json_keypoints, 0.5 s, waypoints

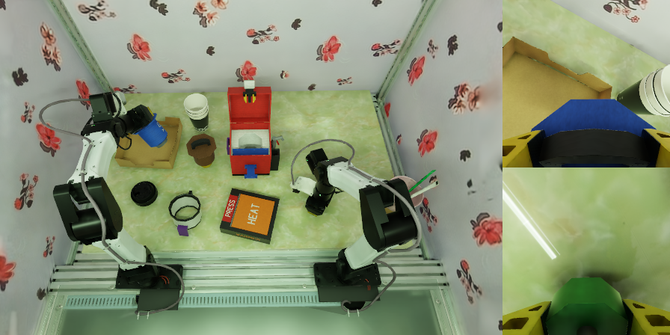R 230 -240 27, -2 -1 -100, 87 -50 -1, 44. L 472 357 206, 74 -12 -66, 25 -87 43, 66. Camera -158 -15 985, 49 0 -87, -1 -100 -1
{"right": {"points": [232.5, -239.5, 146.7, 202.5, -224.4, 27.2, 257.6, -256.1, 26.2]}, "left": {"points": [383.7, 371.1, 285.4, 483.0, 319.7, 224.2, 461.7, 394.2, 187.3]}}

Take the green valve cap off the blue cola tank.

{"right": {"points": [232.4, -239.5, 146.7, 221.4, -235.2, 26.8, 238.7, -245.2, 26.6]}, "left": {"points": [446.8, 401.2, 253.5, 558.5, 396.0, 204.6, 550.2, 439.9, 201.6]}}
